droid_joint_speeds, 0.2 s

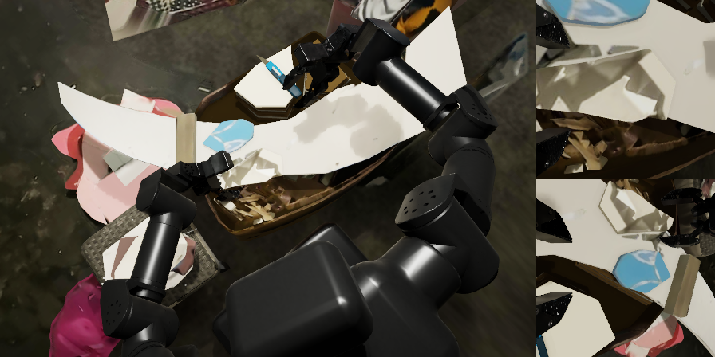R joints -20 -52 18 -75 -4 6 75, 457 -357 124, 15 59 -80, 97 -25 -1, 29. L joints -49 11 -74 -60 -1 15 -59, 409 -87 18, -18 -50 -85, -94 33 0, 56. Camera 151 -6 1142, 16 -14 -98, -65 -76 0

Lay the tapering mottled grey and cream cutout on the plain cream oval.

[0.00, 0.00, 0.00, 0.00, 0.00, 0.00, 0.00, 0.64, -0.03, 0.19, 0.04, -0.46, 0.02, 0.30, -0.09, 0.57]
